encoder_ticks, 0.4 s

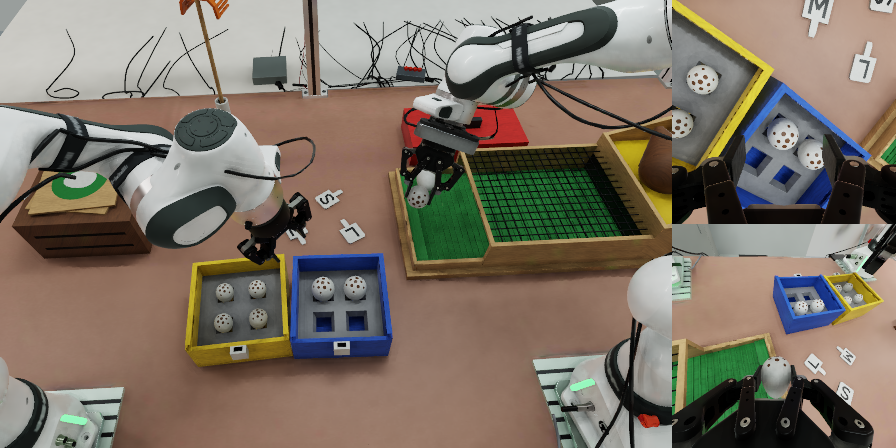R joints -30 31 57 -119 4 121 -138, 414 -214 141, -45 32 -83, 35 92 17, 49. L joints -13 -8 -48 -143 -6 152 -95, 261 69 203, 17 -19 -97, 59 -76 26, 63. Camera -195 7 869, 60 -4 -80, -7 -100 0
1711,2404,2701,695,2098,3420,477,49,1899,1952,1502,417,1981,3775,966,63

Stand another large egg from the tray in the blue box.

1617,2487,2765,644,2393,3466,593,48,1862,2251,1557,698,2350,3830,802,63
